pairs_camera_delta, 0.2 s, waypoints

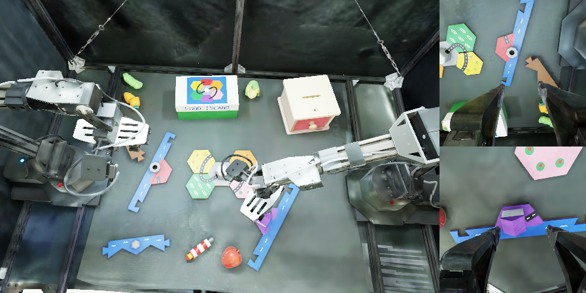R 122 165 814, 3 46 89, 63 -70 34, 56. L -222 3 698, -1 41 91, -100 -8 3, 40. Camera 890, 1 -41 -91

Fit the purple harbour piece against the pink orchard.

R: position x=+6 y=+8 z=-9 rotation rx=+0.6 ry=-1.9 rz=-1.9 grip=+3 | L: position x=+0 y=+0 z=+0 rotation rx=+0.1 ry=+0.0 rz=-0.1 grip=+1
